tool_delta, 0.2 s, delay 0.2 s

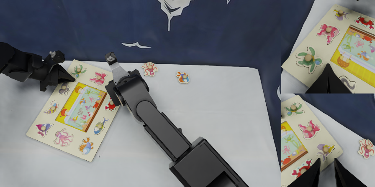R -59 688 401, -23 78 58, 86 -11 49, 25. L -227 727 441, 74 66 11, 14 0 -99, 0. Camera 747, 0 88 47, 100 0 0

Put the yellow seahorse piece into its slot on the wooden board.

R497499500500500501501 L500500500500500500500
